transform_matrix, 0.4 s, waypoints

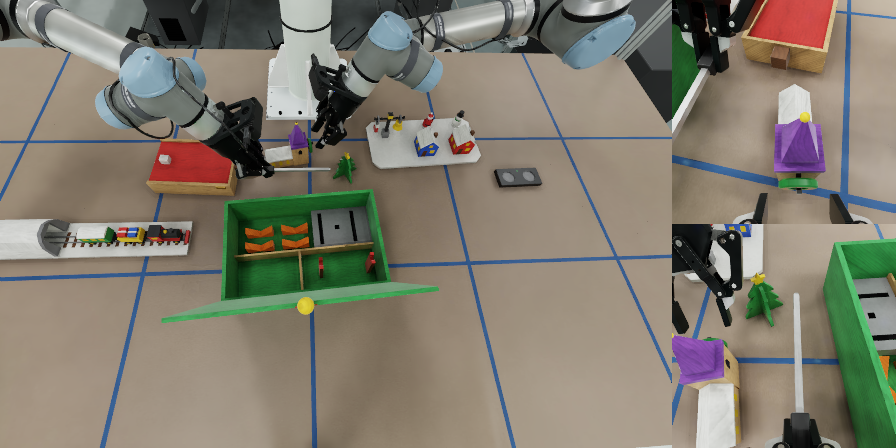R 380 -108 101, 0 47 -88, 100 -1 0, 17. L 261 19 81, 9 -49 -87, -98 -18 0, 55. Camera 804 7 707, -41 7 -91, 6 100 5
right matrix: 0.009 1.000 0.002 0.380 0.882 -0.009 0.472 -0.108 0.472 -0.003 -0.882 0.101; gripper: 0.017
left matrix: 0.156 -0.983 0.094 0.261 -0.852 -0.182 -0.491 0.019 0.500 -0.003 -0.866 0.081; gripper: 0.055

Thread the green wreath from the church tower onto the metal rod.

right matrix: 0.007 1.000 0.000 0.379 0.881 -0.006 0.472 -0.108 0.472 -0.003 -0.882 0.101; gripper: 0.000
left matrix: 0.157 -0.983 0.093 0.261 -0.852 -0.183 -0.491 0.012 0.500 -0.002 -0.866 0.068
